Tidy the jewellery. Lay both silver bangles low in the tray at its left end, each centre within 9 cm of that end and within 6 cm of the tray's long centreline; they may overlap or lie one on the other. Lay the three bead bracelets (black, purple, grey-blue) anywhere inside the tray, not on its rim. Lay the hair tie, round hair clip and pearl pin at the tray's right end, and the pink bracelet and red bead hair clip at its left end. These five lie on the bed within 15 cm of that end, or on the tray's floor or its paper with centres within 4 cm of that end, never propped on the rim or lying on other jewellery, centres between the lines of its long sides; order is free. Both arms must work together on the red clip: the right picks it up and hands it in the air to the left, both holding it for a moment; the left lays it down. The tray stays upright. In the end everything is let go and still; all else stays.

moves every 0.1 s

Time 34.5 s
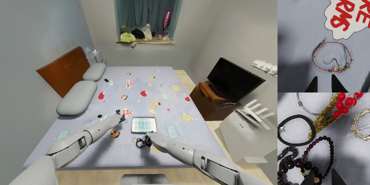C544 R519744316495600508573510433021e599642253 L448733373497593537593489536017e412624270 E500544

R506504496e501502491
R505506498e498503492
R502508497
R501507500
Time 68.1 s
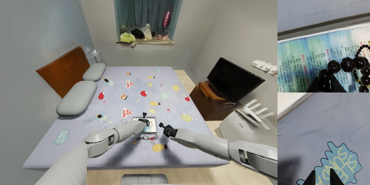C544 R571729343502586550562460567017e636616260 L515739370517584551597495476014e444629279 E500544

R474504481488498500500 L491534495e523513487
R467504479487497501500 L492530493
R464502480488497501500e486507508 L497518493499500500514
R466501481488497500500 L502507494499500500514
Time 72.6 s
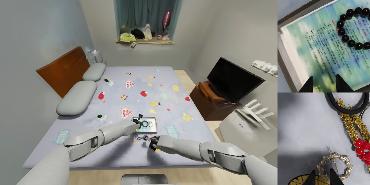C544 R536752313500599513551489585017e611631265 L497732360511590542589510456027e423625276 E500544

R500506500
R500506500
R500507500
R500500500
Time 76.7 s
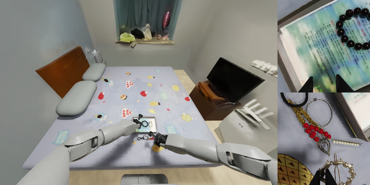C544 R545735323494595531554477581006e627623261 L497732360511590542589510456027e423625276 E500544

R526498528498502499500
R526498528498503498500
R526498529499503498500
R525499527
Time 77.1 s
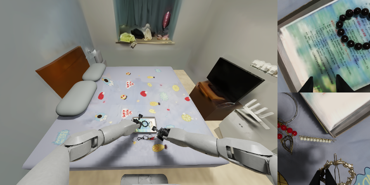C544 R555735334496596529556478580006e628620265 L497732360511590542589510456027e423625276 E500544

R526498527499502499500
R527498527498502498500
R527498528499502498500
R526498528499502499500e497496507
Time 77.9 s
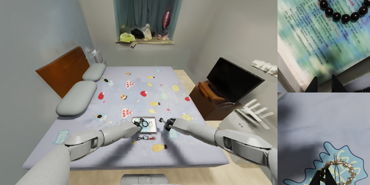C544 R577736354502597524561480577006e625616272 L497736349508595530581511443017e422624276 E500544

R508521517 L503491490493514507500e501492509
R501530509 L504492489493514506500e502493508
R496531501 L505496484492514505500
R493529493e476520495 L505498481491515505500
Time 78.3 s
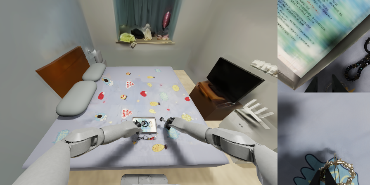C544 R581746360503597524561479576006e617620275 L497737340504599515567509426017e422622279 E500544

R495517494499499500514e486514493 L505496487492515505500
R494508494500500501514 L508493492492515504500
R496502497500500500509 L508495493495512502500e506497505
R498499501 L508498493499509501500e503504496
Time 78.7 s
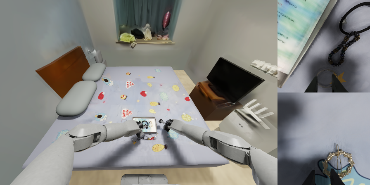C544 R579750357502597523561480577018e615623273 L500736335501600505550504414017e425619283 E500544

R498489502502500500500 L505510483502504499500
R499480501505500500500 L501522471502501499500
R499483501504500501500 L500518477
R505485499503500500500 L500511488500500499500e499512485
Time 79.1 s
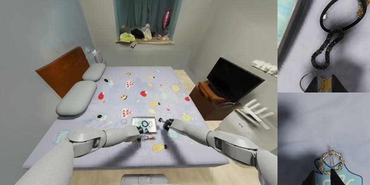C544 R577743359502596529560476576018e619621272 L501743326502600506548505413017e424623278 E500544

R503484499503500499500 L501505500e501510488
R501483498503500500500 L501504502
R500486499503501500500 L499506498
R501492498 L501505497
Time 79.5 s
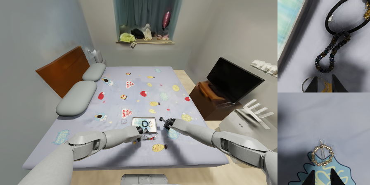C544 R578737359503594534560471575018e624619270 L500744327502600508549506413017e425626276 E500544

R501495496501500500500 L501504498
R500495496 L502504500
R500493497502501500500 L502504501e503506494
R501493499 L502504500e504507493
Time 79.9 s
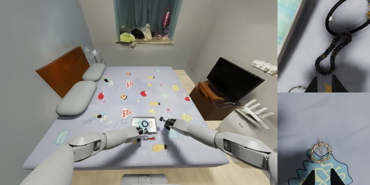C544 R578735359503593536560469574018e626618269 L500745328503600509549507413017e425627275 E500544

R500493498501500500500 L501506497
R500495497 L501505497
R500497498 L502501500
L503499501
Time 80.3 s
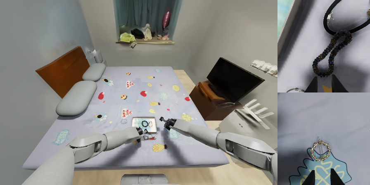C544 R578733358503593536560469574018e628617268 L500747327502600508549506413017e426628274 E500544

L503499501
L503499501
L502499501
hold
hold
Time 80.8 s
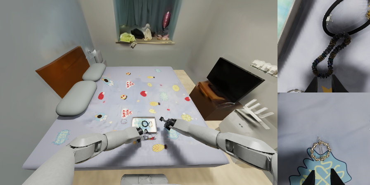C544 R578733358503593536560469574018e628617268 L500747327503600508549506413017e426628274 E500544

hold
L501500499502500501500
L502502498503500501500
L502503495503500501500
L504503493503500501500
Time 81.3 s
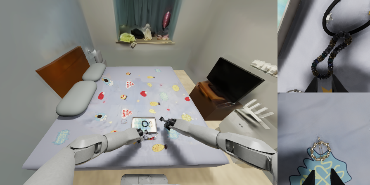C544 R578733358503593536560469574018e628617268 L500748326501599512549510413017e427629273 E500544

L503504496
L502506497
L502504499
L500504501
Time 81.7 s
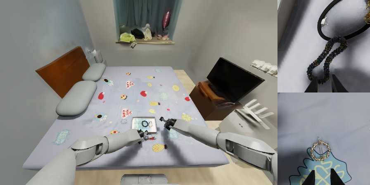C544 R578733358503593536560469574018e628617268 L501750326501599514549511414017e428630271 E500544

L499506500
L499504499
L501505498
L501506498e505505494
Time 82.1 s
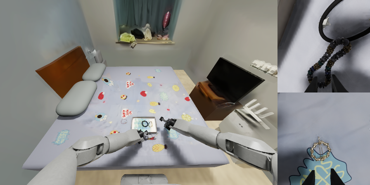C544 R578733358503593536560469574018e628617268 L501752327501599514549512414017e429631271 E500544

L501504499e504505494
L500506496
L499507497
L500504499
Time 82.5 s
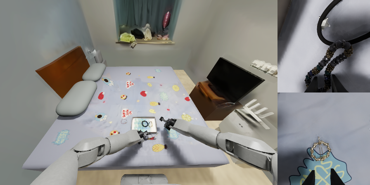C544 R578733358503593536560469574018e628617268 L501754326501599514549512414017e431632270 E500544

L501504499
L501506498
L500500500
L500500500500500500500
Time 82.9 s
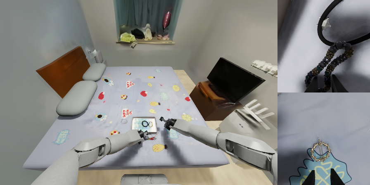C544 R578733358503593536560469574018e628617268 L501754327500599513549511414017e431633270 E500544

L499500499
L498499499
L498498499
L498499499
L500500499
L500501499
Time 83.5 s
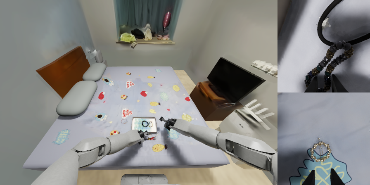C544 R578733358503593536560469574018e628617268 L501754327500599513549511414017e431633270 E500544

L499501499500500500489
L499500499500500500489
hold
L499500501
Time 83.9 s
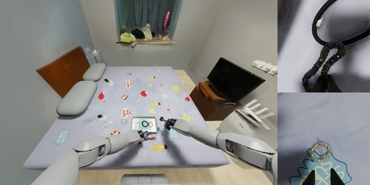C544 R578733358503593536560469574018e628617268 L502754326501599512549510413007e431633270 E500544

L498500502
L498500502
L498494501
L499489501
L500479501503500499500
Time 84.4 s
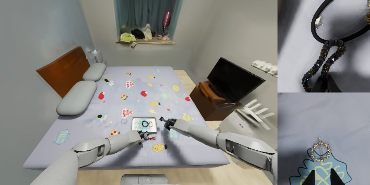C544 R578733358503593536560469574018e628617268 L502752325500599514548512413007e429632269 E500544

L499471502506500497500
L499468502509499496500
L497471497511499495500
L497474492510500495500
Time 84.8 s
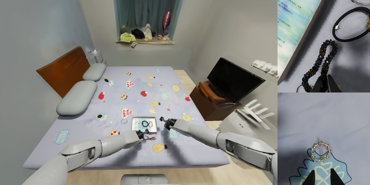C544 R578733358503593536560469574018e628617268 L502739328505595529550523417007e419630266 E500544

L498474491510501495500
L498477496509500496500
L499480499508500496500
L500489499504500498500
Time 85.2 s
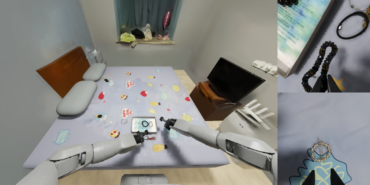C544 R578733358503593536560469574018e628617268 L501731327510591541551531420007e412629261 E500544

L500496498e496496503
L501499498e499496505
hold
L502494507
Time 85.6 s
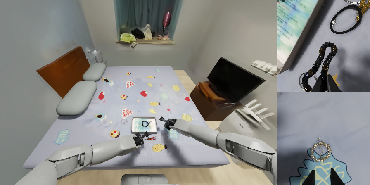C544 R578733358503593536560469574018e628617268 L501733323510591540551530419007e411629260 E500544

L502493508
L501495505
L501498501
hold
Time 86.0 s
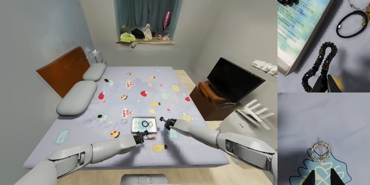C544 R578733358503593536560469574018e628617268 L501731326510590541551531420007e411629261 E500544

hold
L500500504498495498500
L501499509497490496500
L502500513496486494500
L503505510495485494500
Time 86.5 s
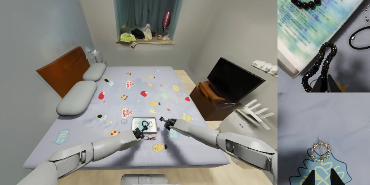C544 R578733358503593536560469574018e628617268 L501728334510591540565525428007e413630261 E500544

L505509504494484494500e513508497
L505509503494484494500e513507498
L505505509495484493500
L503502514496483494500
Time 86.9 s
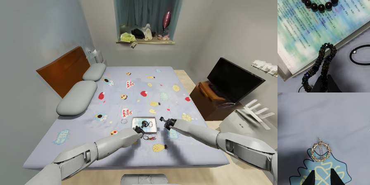C544 R578733358503593536560469574018e628617268 L502729339510593536582513445007e418633260 E500544

L503504511495483494500
L505507506494483494500
Re501495504 L506508505494483495500e517507500
Re502495504 L506508506494484495500e517505502
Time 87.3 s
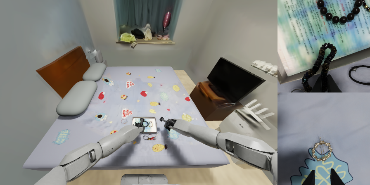C544 R578734357503593536560470574018e628617268 L503730344509595531594502467007e425636260 E500544

R500498502 L505504511495484495500
R500497503 L503501516496482495500
L505503513496482495500
L506507507495483495500
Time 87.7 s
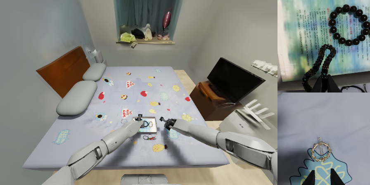C544 R578733358503593536560469574018e628617269 L503728354508595530599494492007e432638261 E500544

L507510502494484495500
L506510503494483495500
L504510505495483496500
L504511504495483496500
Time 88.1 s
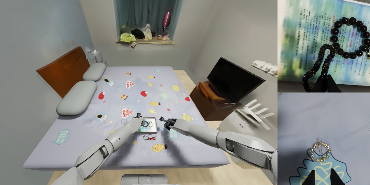C544 R578733358503593536560469574018e628617269 L504730359508596526598488517007e441640262 E500544

L505520503496488497500
L505529503497494499500
L503535500
L503533500
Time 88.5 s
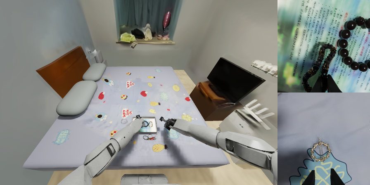C544 R578733358503593536560469574018e628617269 L505743358507597522596487526007e450641264 E500544

L502525503
L502520503
R491500495499501501500 L501511502500500500514
R481500491497501501500 L501503501500500500514
